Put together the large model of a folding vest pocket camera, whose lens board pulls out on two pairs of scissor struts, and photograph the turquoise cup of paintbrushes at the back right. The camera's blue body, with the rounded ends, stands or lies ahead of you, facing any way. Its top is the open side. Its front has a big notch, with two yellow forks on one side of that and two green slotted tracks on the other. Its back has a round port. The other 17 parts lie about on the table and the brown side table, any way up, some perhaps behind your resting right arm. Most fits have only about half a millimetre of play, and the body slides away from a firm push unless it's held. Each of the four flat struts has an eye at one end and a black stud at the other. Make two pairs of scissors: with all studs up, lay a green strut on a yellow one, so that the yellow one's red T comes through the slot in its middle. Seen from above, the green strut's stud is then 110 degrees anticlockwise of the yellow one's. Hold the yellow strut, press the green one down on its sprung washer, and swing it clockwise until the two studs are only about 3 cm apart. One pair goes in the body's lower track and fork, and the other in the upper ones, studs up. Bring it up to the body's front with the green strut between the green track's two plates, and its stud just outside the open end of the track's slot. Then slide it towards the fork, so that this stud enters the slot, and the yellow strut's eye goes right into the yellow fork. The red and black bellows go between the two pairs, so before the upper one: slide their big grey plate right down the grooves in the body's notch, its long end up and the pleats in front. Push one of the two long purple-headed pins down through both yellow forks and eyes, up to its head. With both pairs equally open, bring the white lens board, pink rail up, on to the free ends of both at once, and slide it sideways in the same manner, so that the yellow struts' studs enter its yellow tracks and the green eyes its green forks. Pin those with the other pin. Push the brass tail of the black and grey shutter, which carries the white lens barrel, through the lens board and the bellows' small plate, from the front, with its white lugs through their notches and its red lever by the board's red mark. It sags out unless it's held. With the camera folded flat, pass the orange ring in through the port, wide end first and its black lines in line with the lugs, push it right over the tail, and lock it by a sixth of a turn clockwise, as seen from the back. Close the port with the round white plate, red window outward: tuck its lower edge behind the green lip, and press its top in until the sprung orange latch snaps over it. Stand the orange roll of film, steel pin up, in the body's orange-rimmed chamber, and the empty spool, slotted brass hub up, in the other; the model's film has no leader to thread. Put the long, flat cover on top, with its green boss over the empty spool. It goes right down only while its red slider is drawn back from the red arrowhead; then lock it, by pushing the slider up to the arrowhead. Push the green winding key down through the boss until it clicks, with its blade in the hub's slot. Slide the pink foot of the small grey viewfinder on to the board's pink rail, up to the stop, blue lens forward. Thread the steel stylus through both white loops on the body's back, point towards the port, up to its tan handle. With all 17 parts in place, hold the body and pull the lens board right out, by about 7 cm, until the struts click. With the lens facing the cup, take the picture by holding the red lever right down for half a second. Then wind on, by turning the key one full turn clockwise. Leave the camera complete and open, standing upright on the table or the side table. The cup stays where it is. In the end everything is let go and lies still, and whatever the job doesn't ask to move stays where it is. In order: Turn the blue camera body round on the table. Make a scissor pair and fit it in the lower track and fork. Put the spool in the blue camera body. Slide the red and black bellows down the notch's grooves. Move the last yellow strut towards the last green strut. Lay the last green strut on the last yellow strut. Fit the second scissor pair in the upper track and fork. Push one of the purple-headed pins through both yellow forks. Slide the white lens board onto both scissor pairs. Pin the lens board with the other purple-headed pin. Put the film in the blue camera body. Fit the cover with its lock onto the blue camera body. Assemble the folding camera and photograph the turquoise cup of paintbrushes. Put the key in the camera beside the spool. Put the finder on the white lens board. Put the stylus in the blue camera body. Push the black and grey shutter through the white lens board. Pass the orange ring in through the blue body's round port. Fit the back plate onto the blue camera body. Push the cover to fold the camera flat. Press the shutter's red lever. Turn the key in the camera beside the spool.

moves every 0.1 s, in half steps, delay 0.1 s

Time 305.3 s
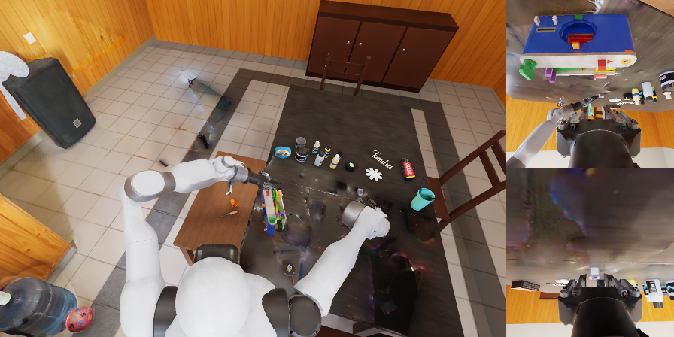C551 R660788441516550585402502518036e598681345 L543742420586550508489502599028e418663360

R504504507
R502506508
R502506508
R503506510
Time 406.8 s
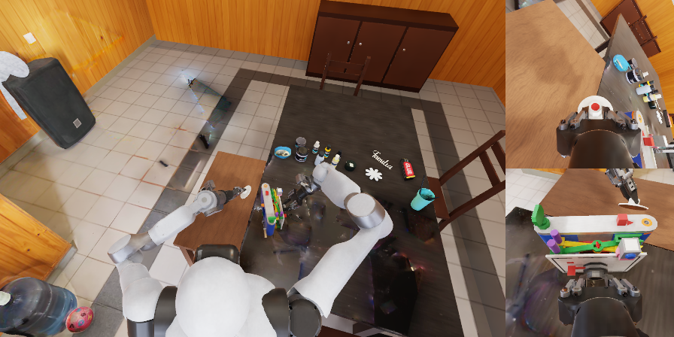C551 R549780412449586494487499599036e599670341 L499774436553559560569428509025e388744336

hold
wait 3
L511498493494496491490e507512496
L540502471480488470490e524542481
L573506441459480447490e546580461
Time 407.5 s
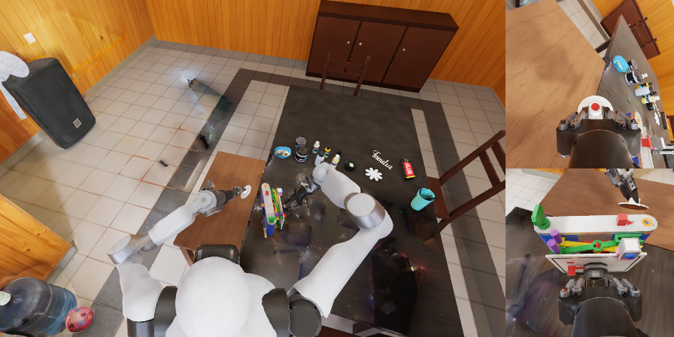C551 R549780412449586494487499599036e599670341 L501774435555558560564425514025e390747334

L582510418440470429490e563606434
L566510414427462420490e575616408
L542516416421462420490e576610389
L517520425423464429490e573590384
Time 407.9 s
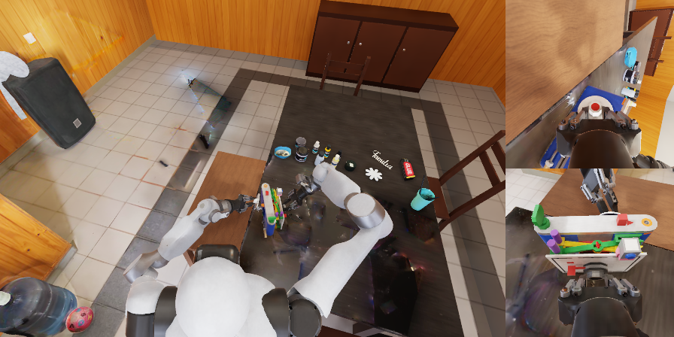C551 R549780412449586494487499599036e599670341 L515775420571550550515421559025e401765322

L499518442436470445490e560564399
L496510462458482466490e540536433
L496504486484492486490e518514473
hold
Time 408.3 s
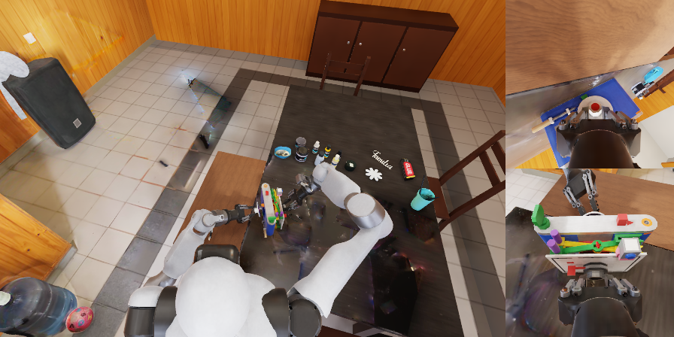C551 R549780412449586494487499599036e599670341 L516779410578544545480450584025e411777305

hold
L503498497
L503498497
hold
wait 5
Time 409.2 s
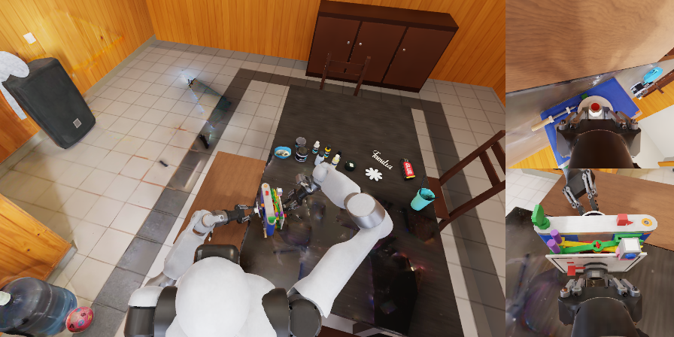C551 R549780412449586494487499599036e599670341 L516778409578543545479451584025e412778304

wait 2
L507500502
L515500502499500502490
L519504503e540510502
L513502503e542512493
L509502504
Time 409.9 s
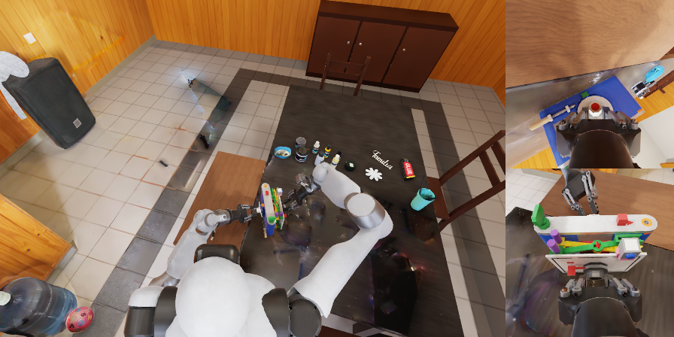C551 R549780412449586494487499599036e599670341 L519778409578544545479451584025e416778305

L506504507
L509504504
L505504503
L501506502
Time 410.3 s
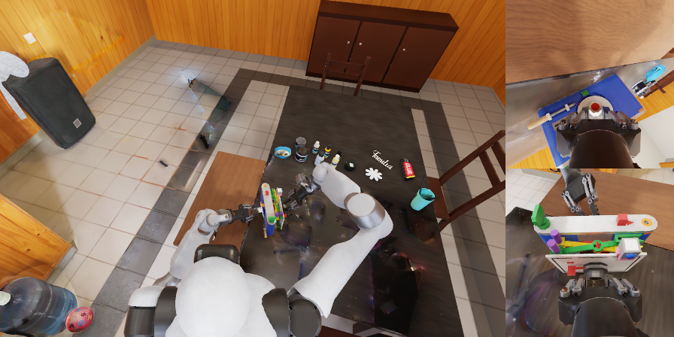C551 R549780412449586494487499599036e598670341 L521778410578544545479451585025e419779304

L501508502501498504490e510502497
L501510502500498506490e508502500
L501510498498500507490
L500510500498500509490
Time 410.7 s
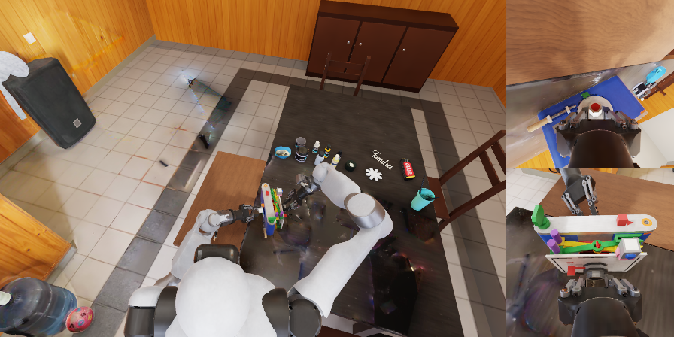C551 R549780412449586494487499599036e598670341 L521779410576546545480450584025e420779304

L500510500500500506490
L500508500
L499510498
L499510498
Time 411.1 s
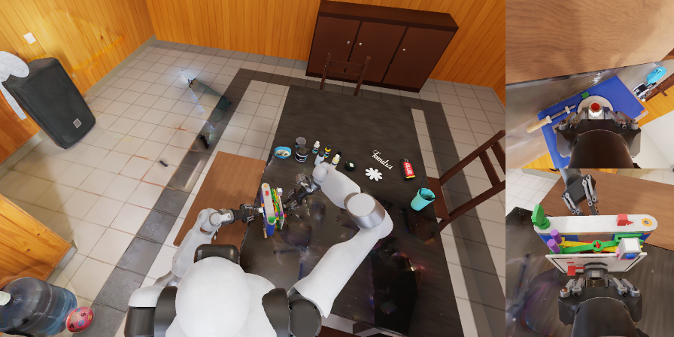C551 R549780412449586494487499599036e598670341 L521779410576547545481450584025e420779305

L498510499
L498510499
L499510498
L499510498
L496508499
L494508500
L494508500
L496508499
L498504501
L498504501
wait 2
L500502500500500506490
L502502499499500511490
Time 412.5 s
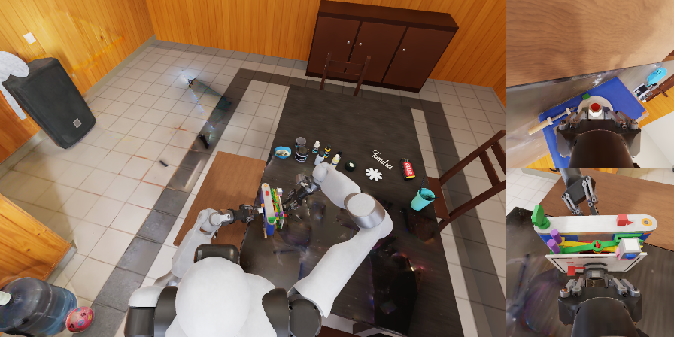C551 R549780412449586494487499599036e598670341 L521780410575548545481450584025e420779306

L504500501499500511490
L504500501499500511490
L504500499499500511490
L504500499499500511490
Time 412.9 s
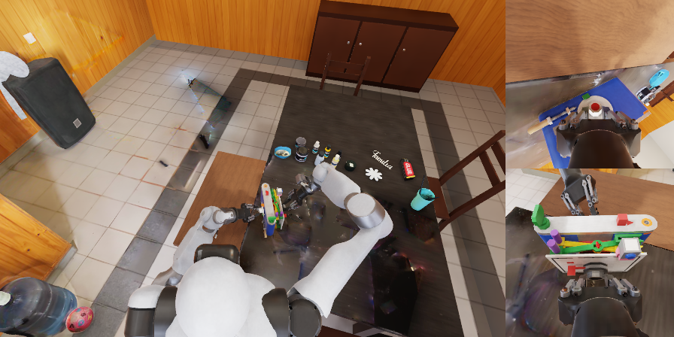C551 R549780412449586494487499599036e598670341 L521780410571554545485449585025e420777310

L504500501501500510490
L506500500501500510490e489486528
L506500500498500509490e489484530
L506500500498502509490
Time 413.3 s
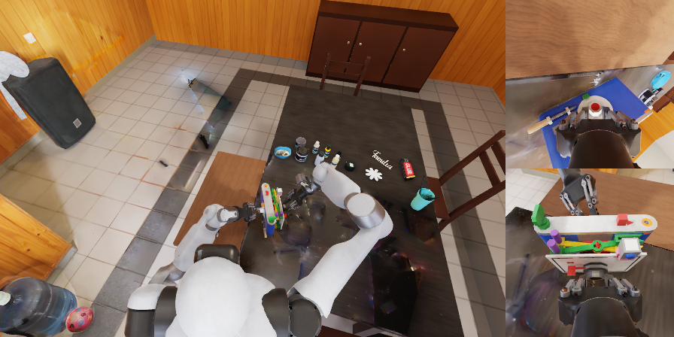C551 R549780412449586494487499599036e598670341 L522780410567560545488449585025e419775315

L504500499500502506490
hold
hold
hold
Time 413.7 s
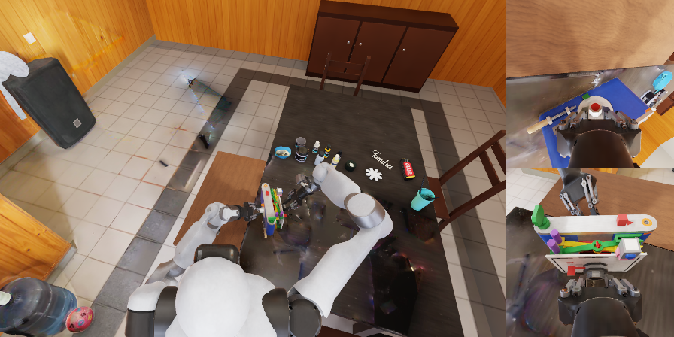C551 R549780412449586494487499599036e598670341 L522780410565562544490449586025e418774318

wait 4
L506500500
L506500500501500502490
L506500500
L506500498
L506500498
L506500498
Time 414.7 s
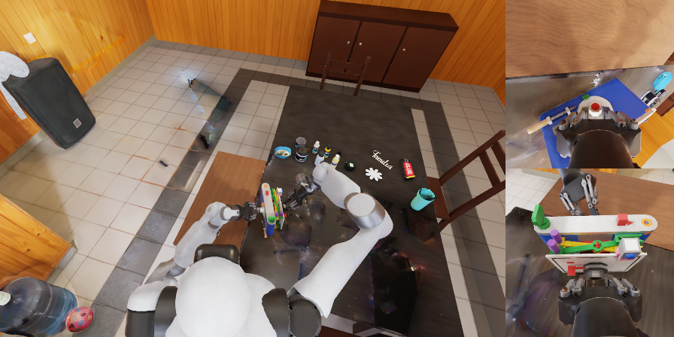C551 R549780413449586494488499599036e598670341 L522780411565562544491449586025e419774318

L506500498
L506500498
L506500498
L506500498
L504502499500500494490
L499502498501500487490
L495502497502498483490
L491504496500498484490
L493504498500498492490
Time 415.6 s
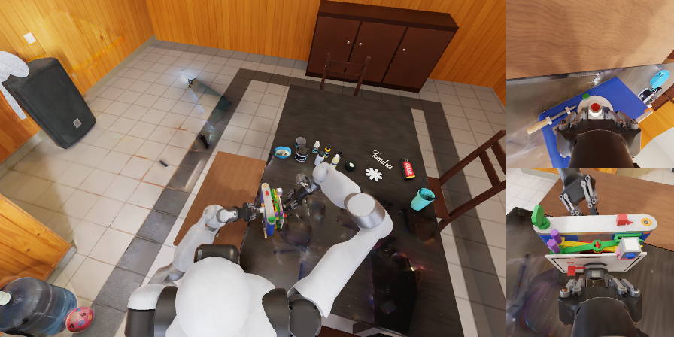C551 R549780413449586494488499599036e598670341 L522780410569556545486449585025e418776314

L494504500
L496504501
L496504501
L496504501
L496504501
L496504501
L496504501
L498502501500500500514
L500500500500500500514
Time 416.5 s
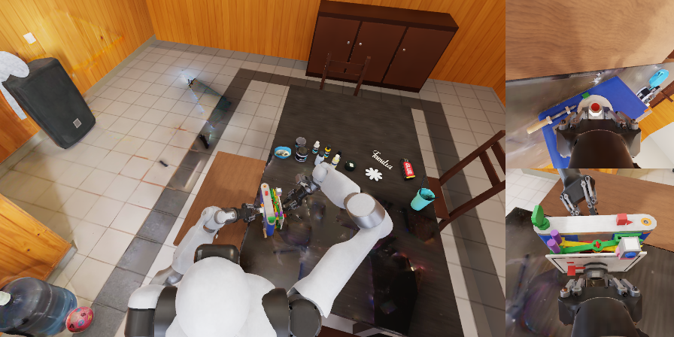C551 R548780413449586494487499599036e598670341 L522780410571554545485449585026e418777311

L500500500500500500512
hold
L477468483
L453440469
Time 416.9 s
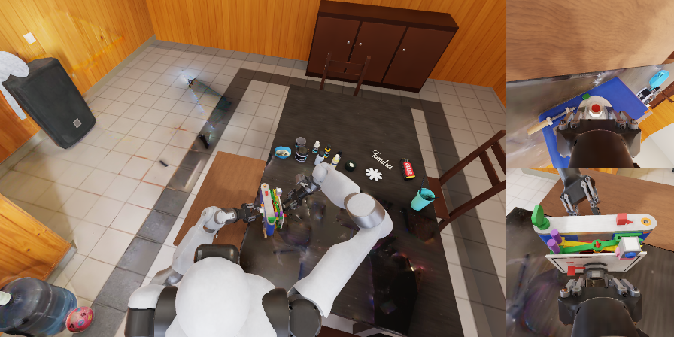C551 R548780413449586494487499599036e598670341 L521780409570555545485450585038e418776311

L464406483
L490392494e507484544
L502424501e515490533
L503464503
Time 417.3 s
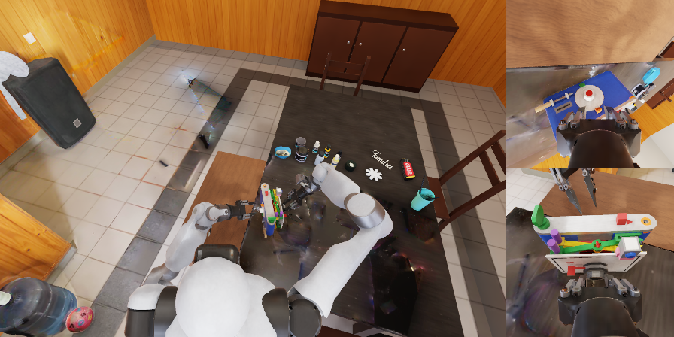C551 R548780413449586494487499599036e598670341 L515765406570555545485450585038e415774315

L502494501
L502494501
L502494501
L502494501
L500496500
hold
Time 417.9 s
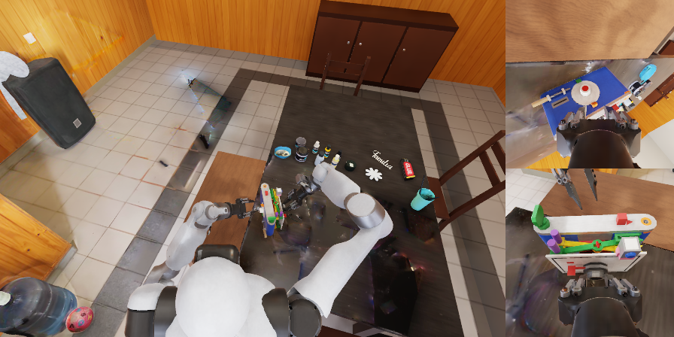C551 R548780413449586494487499599036e598670341 L515763406571554545485449585038e415774316

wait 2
L506496500502502501500e500498506
L520484499512510507500e499490521
L543470497527522516500e497478542
L560460492539532523500e495466559
L571456487549540528500e493452574
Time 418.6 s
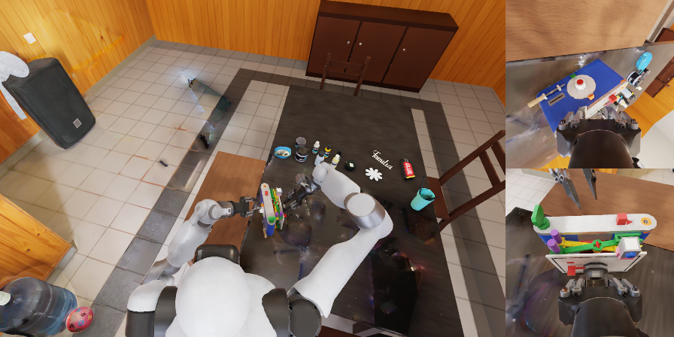C551 R548780413449586494487499599036e598670341 L521758406571553545497437578038e415771322

L576458482557548537500e491438585
L575466478561552544500e492424593
L566480476565554551500e492412595
L552496478567554557500e489400590
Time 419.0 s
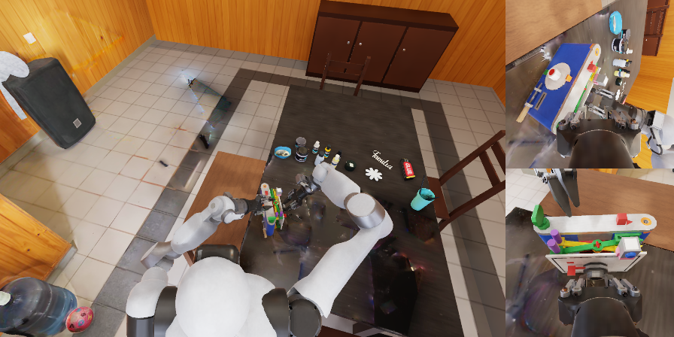C551 R548780413449586494487499599036e598670341 L536749402572554543539417540038e414758338

L533512483566552561500e489392584
L512522497565550566500e488386573
L490532509561546567500e490386563
L471534524555540566500e489388551
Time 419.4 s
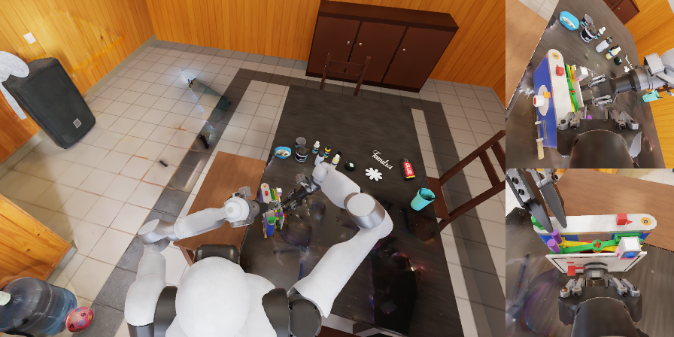C551 R548780413449586494487499599036e598670341 L542751399563563545576438481038e412737354

L455532535547534562500e489394538
L447524541541526555500e491406527
L447518541533520547500e492422519
L457512532522514538500e497440513
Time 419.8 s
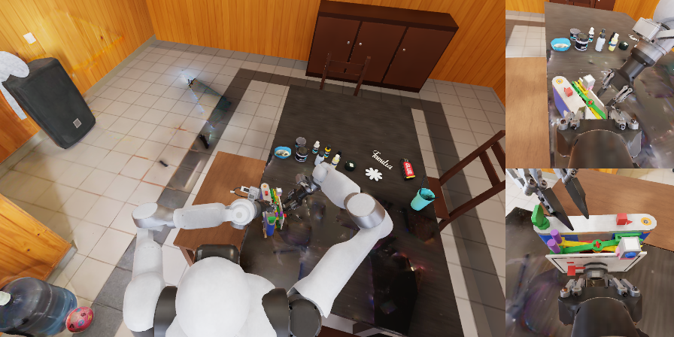C551 R548780413449586494487499599036e598670341 L534756406546570554584484448038e410718361

L471506524514506523500e498464507
L487504512506502509500e499484502
L497504503
L497502503
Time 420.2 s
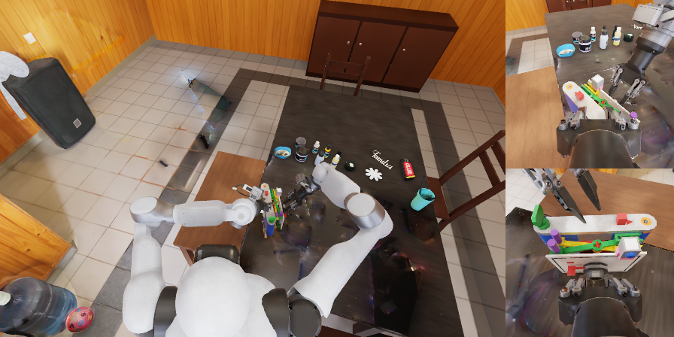C551 R548780413449586494487499599036e598670341 L529757409540571558583500444038e409711363

L496502501
L496504501
L498504501
hold
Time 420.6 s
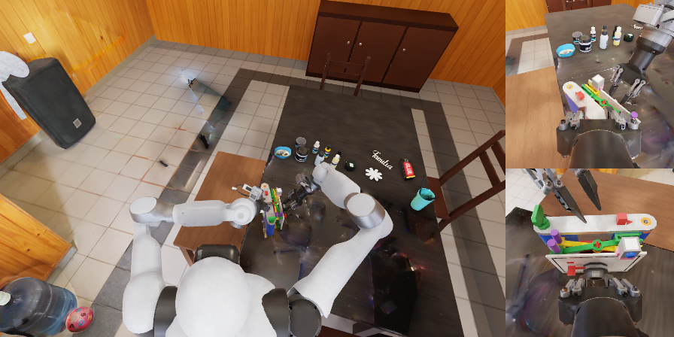C551 R548780413449586494487499599036e598670341 L529757409540571558583500444038e409711363

hold
hold
L501510502500500500461
L501518502500500500461
L500524500498500501473e499476504
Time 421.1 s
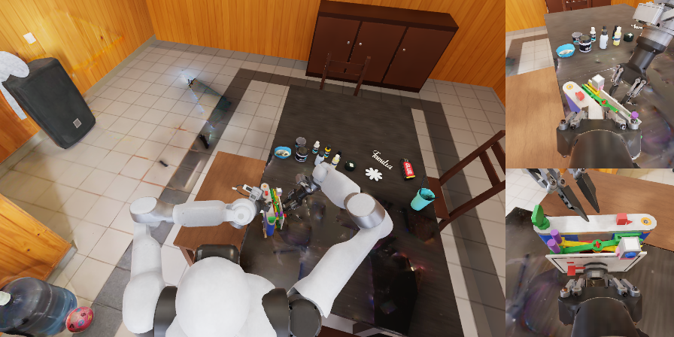C551 R548780413449586494487499599036e598670341 L529758410540571559583500444017e409710363

L500514500498500501492e499462504
L495508503
L499512502
L500516500
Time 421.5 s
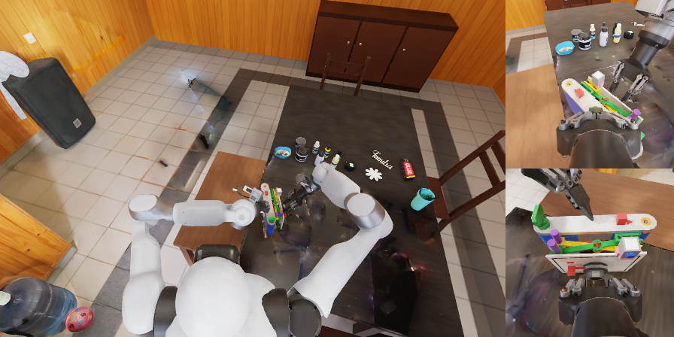C551 R548780413449586494487499599036e598670341 L529761410540571558582500443000e409707363

L500518500e501488502
L501512498e501480504
L497512497
L497512497
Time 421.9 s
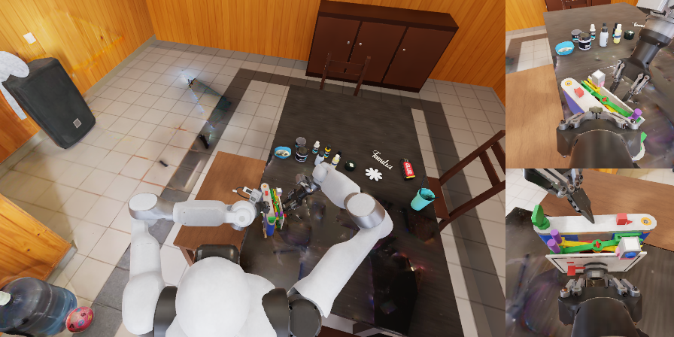C551 R548780413449586494487499599036e598670341 L529762410540570559582500443000e409705364

L497512497
L497512497
L497512497
L497512497
L497512497
L497512497
L497518497
L497524497
L497528495
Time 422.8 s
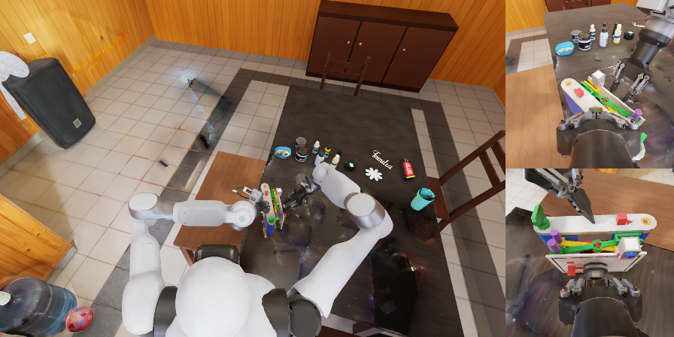C551 R548780413449586494487499599036e598670341 L529762410540570559582500443000e409705364

L496528493
L494526491
L494526491
L494526491
L494526491
L494526491
L494526491
L494526491
R508500500 L494526491
R516500500500502500490 L494526491
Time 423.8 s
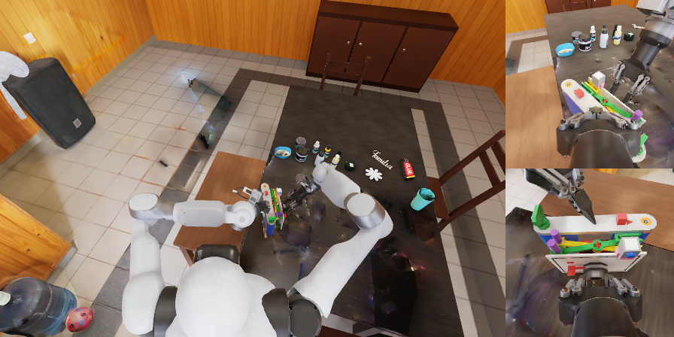C551 R549780413449586494487499599036e599670340 L530762411541569559582500443000e409705364

R521500501 L494526491
R520500499500504500490 L494526491
R520500499 L494526491
R512500499 L494526491
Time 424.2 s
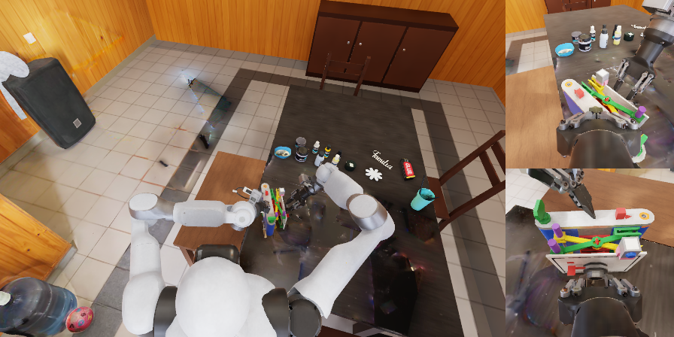C551 R553780413449586495489499599036e600670339 L530762411541569559582500443000e409705364

R510500499 L494526491
R515500500498502501490 L494526491
R520500499 L494526491
R520500499500504500490 L494526491
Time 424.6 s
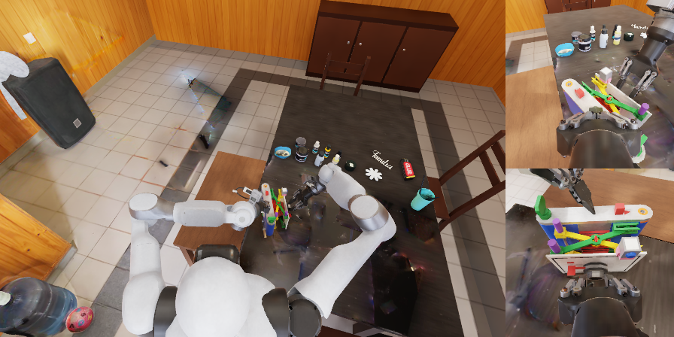C551 R556779413449586495490499600036e601671339 L530762411541569559582500443000e409705364

R520500499 L492526492
R512500499 L492526492
R510500499e495494503 L492526492
R515500500e495496503 L492526492
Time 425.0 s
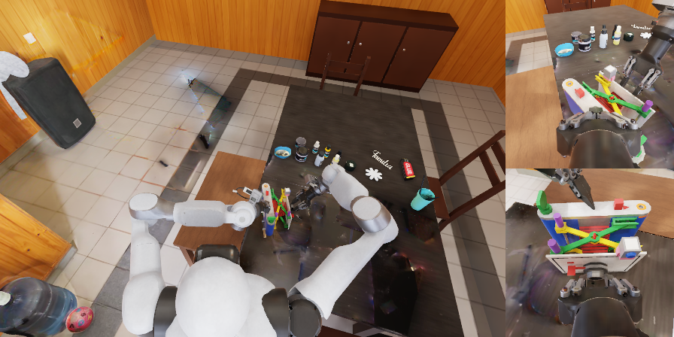C551 R559779413449586496492499600036e602671338 L530762411541569559582500443000e409705364

R519500501 L492526492
R516500500 L492526492
R515500500 L492526492
R513500501498502501490 L492526492
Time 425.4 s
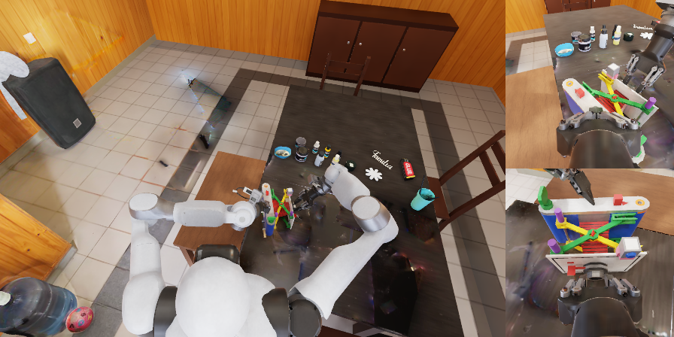C551 R562779413449586497492499600036e602671338 L530762411541569559582500443000e409705364

R510500499 L492526492
R508500500 L492526492
R508500500 L492526492
R509500502 L492526492
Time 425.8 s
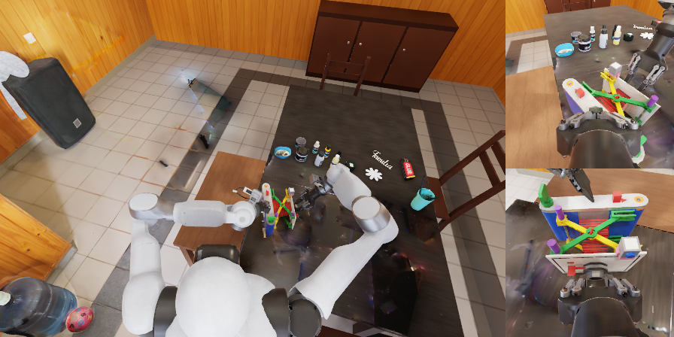C551 R564779413449586496492500600036e602671338 L530762411541569559582500443000e409705364

R511500501 L492526492
R511500501 L492526492
R509500502e495492503 L492526492
R509500502e493492504 L492526492
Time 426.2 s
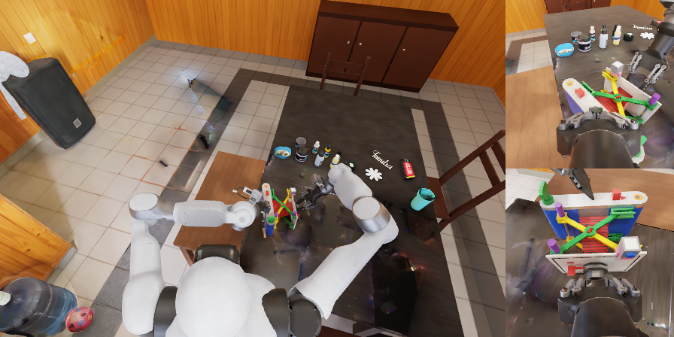C551 R566780413449586496493500600036e602671338 L530762411541569559582500443000e409705364

R513500501 L492526492
R515500502 L492526492
R517500502 L492526492
R517500502 L490526492
